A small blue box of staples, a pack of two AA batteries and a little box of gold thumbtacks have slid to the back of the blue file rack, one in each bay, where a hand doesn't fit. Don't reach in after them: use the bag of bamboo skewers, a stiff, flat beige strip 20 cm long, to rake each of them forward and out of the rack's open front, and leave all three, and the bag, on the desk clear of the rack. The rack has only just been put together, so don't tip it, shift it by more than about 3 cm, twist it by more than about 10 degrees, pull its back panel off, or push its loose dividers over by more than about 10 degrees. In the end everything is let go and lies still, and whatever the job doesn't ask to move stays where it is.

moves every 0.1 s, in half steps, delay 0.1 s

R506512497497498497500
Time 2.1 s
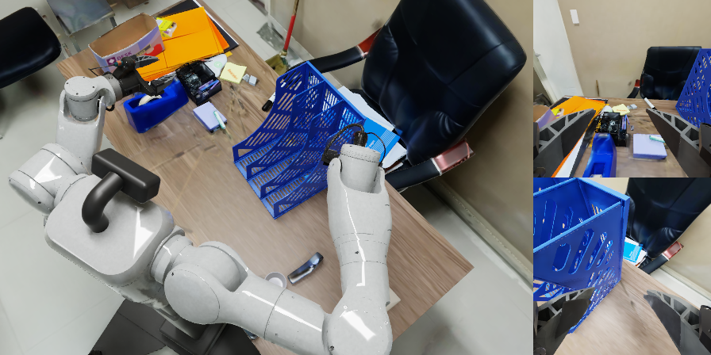C563 R559740386516581556596500473079e543687273 L430741467569527567569501428079e373767358

R510522495494494495500
R519552485487486491500
R529574477480478487500
R532590459471466482500
R533592449465454479500
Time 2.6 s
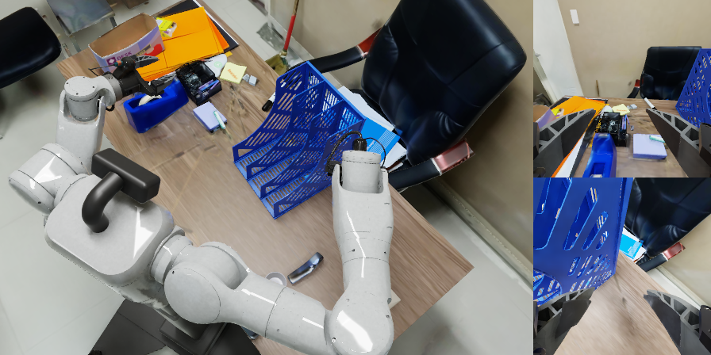C563 R564753382517586548599486491079e543685274 L430741467569527567569501428079e373767358

R524578435465446479500e498472509
R518560430468440479500e493466499
R513532423473432479500
R506518419475428480500
R496504427482438484500
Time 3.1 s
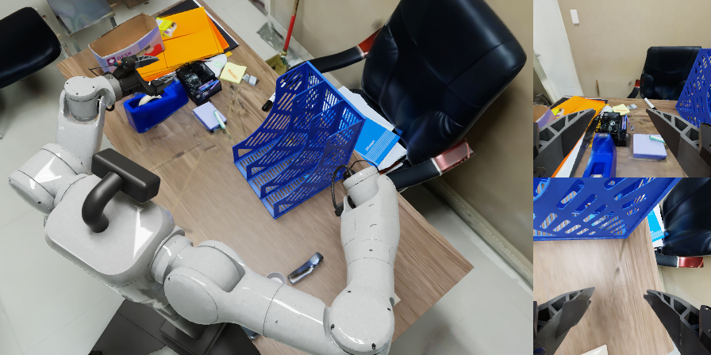C563 R568768361511595529578474557079e540679272 L430741467569527567569501428079e373767358

R494494438488446486500
R490486440491444486500e466434472
R492482428488440484500e455406481
R487480410488434481500
R481480399489428479500
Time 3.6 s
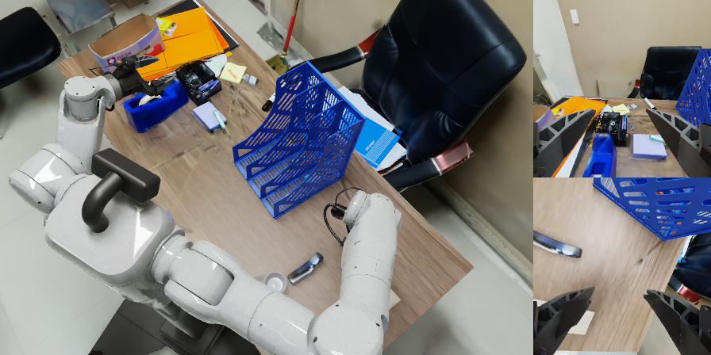C563 R564766346508596526535473590079e531667264 L430741467569527567569501428079e373767358

R476478389490426478500
R473478387495426476500
R472484388497434476500
R470492390502440474500e394464450
R472502399506448473500e398482451
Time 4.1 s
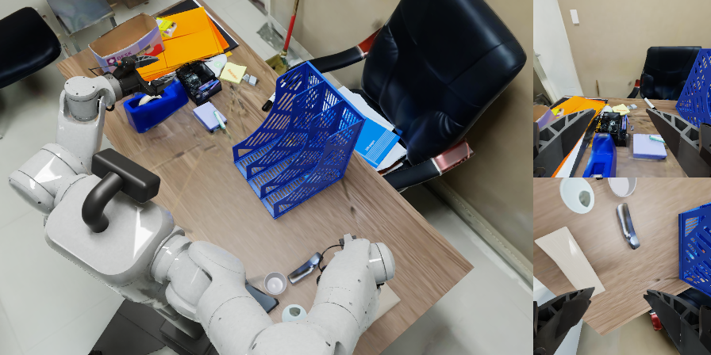C563 R558762317515594530461478589079e507652254 L430741467569527567569501428079e373767358

R471512401506456473500
R475532405510466466500
R478548408512472460500
R480574417514488461500
R488592424514500461500e528548472
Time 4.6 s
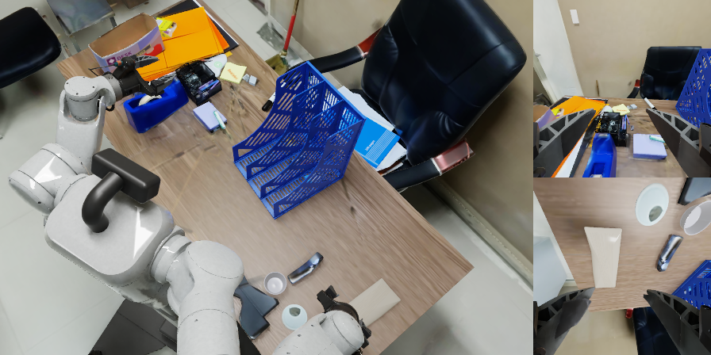C563 R556772295539581544433493574079e495655244 L430741467569527567569501428079e373767358

R490594445510508468500e558562474
R489590455507514477500
R495562479506510484500
R495542488504508493500
R500518497
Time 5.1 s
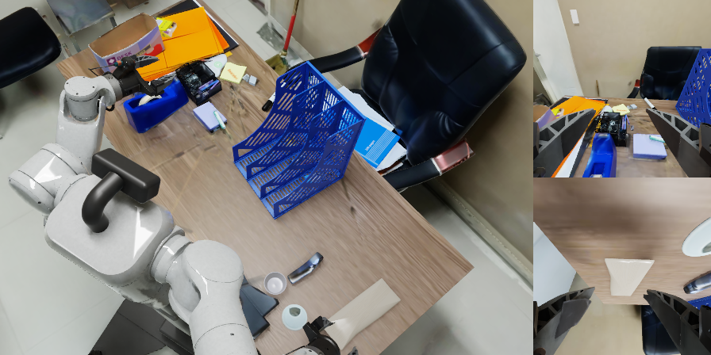C563 R555788287556571543438500579079e502666239 L430741467569527567569501428079e373767358

R500508500e513506504
Re509500505
hold
hold
hold
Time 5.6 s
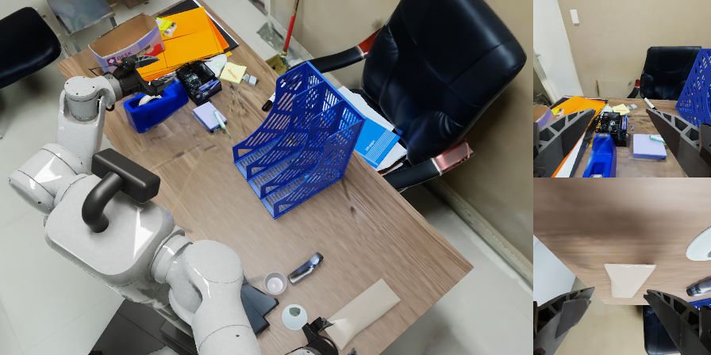C563 R555788287556571543439500579079e505669239 L430741467569527567569501428079e373767358

R502514507
R504526514500498500500
R501538520
R502542515
R499534510
R499524504
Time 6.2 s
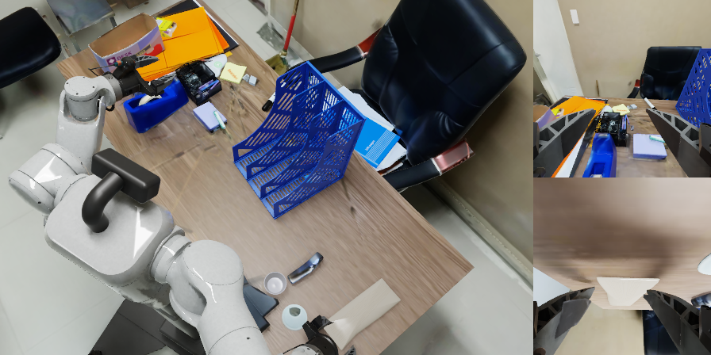C563 R556797289555571544438500578079e511675240 L430741467569527567569501428079e373767358

R499512501e517510508
R500504503e513504506
hold
hold
hold
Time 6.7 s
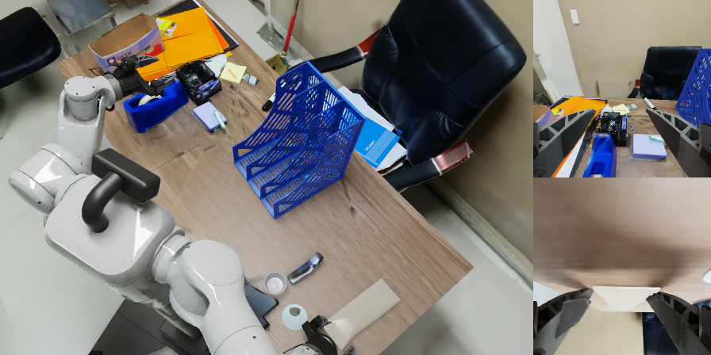C563 R556798290555571544438500578079e513677240 L430741467569527567569501428079e373767358

hold
R500500500500498500460
R500500500500498500460
R500500500499500499460
R499500501500500500460
R497500503500500500460
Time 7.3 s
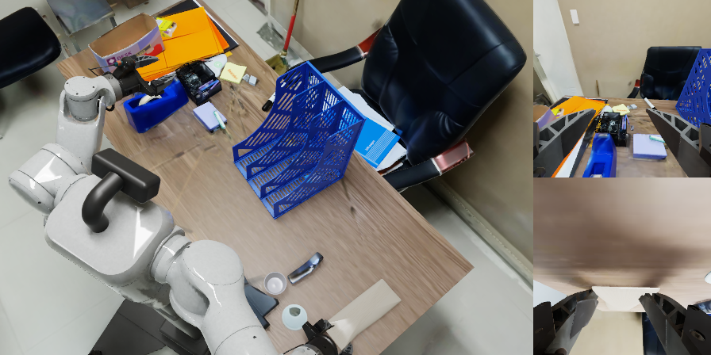C563 R556798290555571544438501578059e513677240 L430741467569527567569501428079e373767358

R499500501500500500460
R505492507
R511484512503502503490
R528458528506504505490
R540440539505506507490
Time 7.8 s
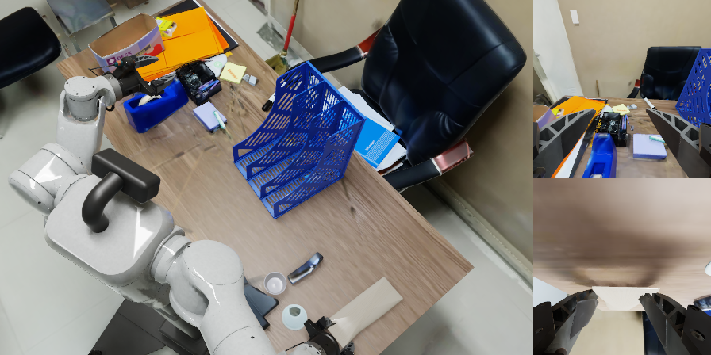C563 R559793293554572543440497580059e510673240 L430741467569527567569501428079e373767358

R554410557506510508490
R556392567505512512490
R546376577502512515490e461436516
R532372580497510519490e470440521
R504378579488508522490
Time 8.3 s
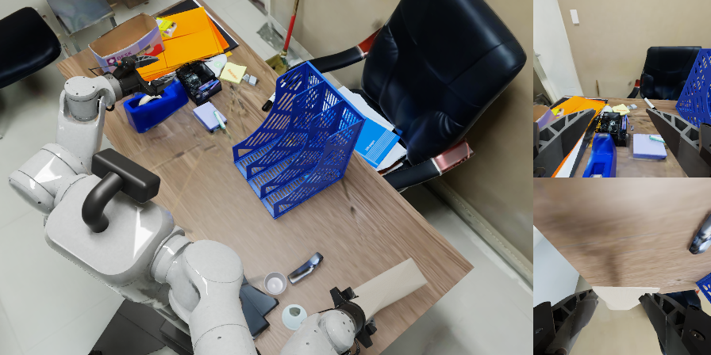C563 R569771307547580538451488587059e502663241 L430741467569527567569501428079e373767358

R491378578486508522490
R466388580484506523490
R450396576481506524490e514450545
R429414576479504524490e520436564
R421426569476502521490
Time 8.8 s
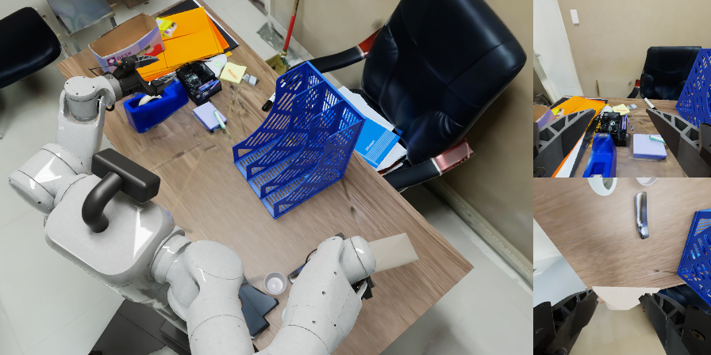C563 R555743326525595518465491593059e502650252 L430741467569527567569501428079e373767358

R410438570477500522490
R406446569477498520490
R400458572480496517490
R396466573481496515490
R393474576482496514490e480446609
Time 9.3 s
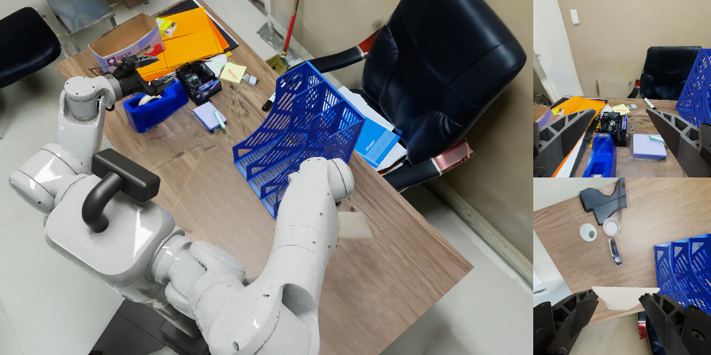C563 R531732343507600503467500594059e503637271 L430741467569527567569501428079e373767358

R395480580485494511490e476454610
R395488583488492508490
R394494588490490505490
R396500592493488502490
R399502594496486502490
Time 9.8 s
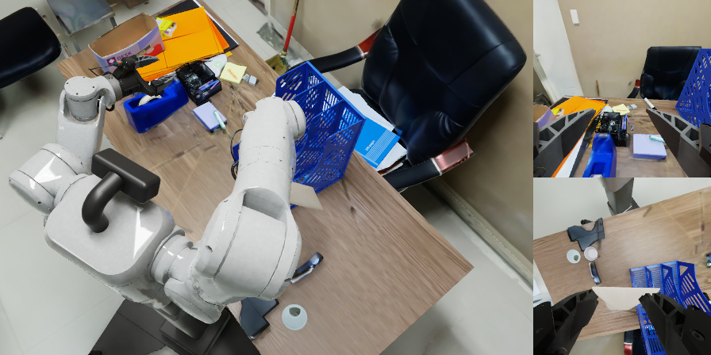C563 R501729367499600495461505592059e496629300 L430741467569527567569501428079e373767358

R403508598499486499490
R408512602503486497490
R410516605505484494490e470514596
R415518606508484494490e468520592
R427518593508484494490
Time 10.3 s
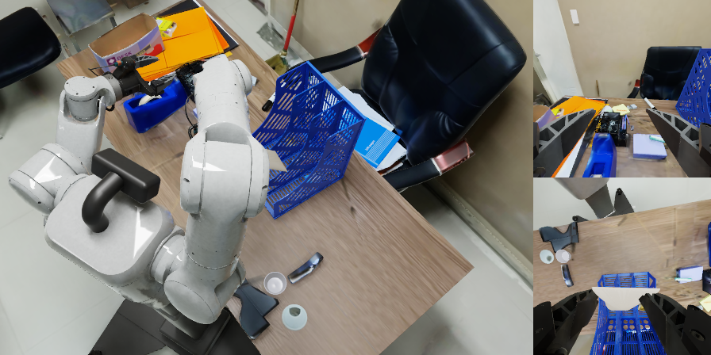C563 R481731391503600499451502587059e489630320 L430741467569527567569501428079e373767358

R442516579508486494490
R463512553507490495490
R478508534504494496490
R491504516
R497502506
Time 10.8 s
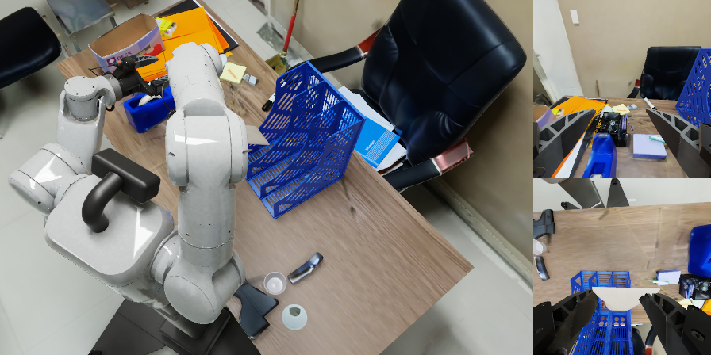C563 R472733403506600504445500583059e483633332 L430741467569527567569501428079e373767358

hold
hold
R513510506
R523520513
R545544527
R561560539497500503490
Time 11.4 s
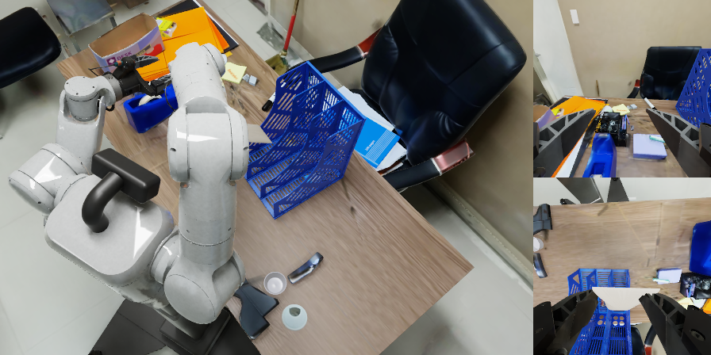C563 R478739408506600504444500583059e485637337 L430741467569527567569501428079e373767358

R573574544
R576576547
R576570544
R572562543496500502490e544560550
R564548542e540556542
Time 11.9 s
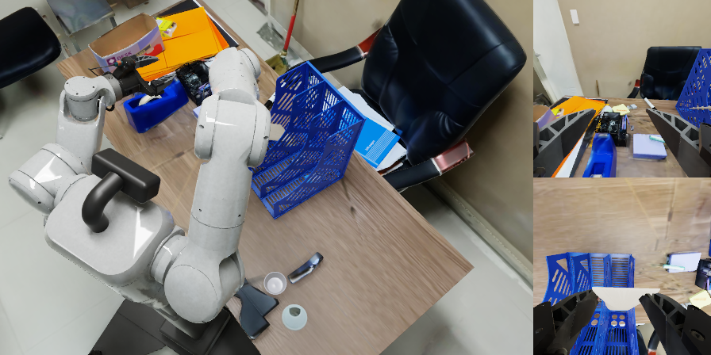C563 R496755419506600502444501583059e493648349 L430741467569527567569501428079e373767358

R561540539
R547536529
R535538521
R513538509
R501536499
